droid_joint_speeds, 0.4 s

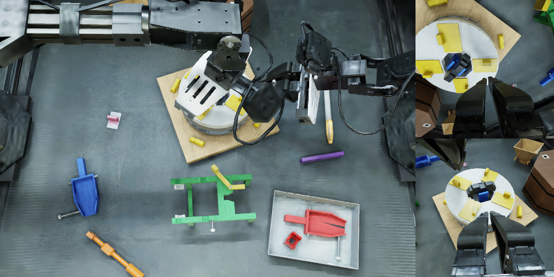R joints -12 -11 65 0 -29 0, 70 -102 116, 17 89 -43, 98 -18 1, 1. L joints 4 31 -26 0 92 38, 36 6 132, 0 15 -99, -82 57 8, 1. Camera -247 -8 722, 33 1 -94, 0 -100 0

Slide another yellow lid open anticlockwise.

[-0.18, 0.22, -0.10, -0.43, -0.11, 0.28, 0.97, 0.11, 0.01, 0.02, -0.23, -0.01, 0.13, 0.98]
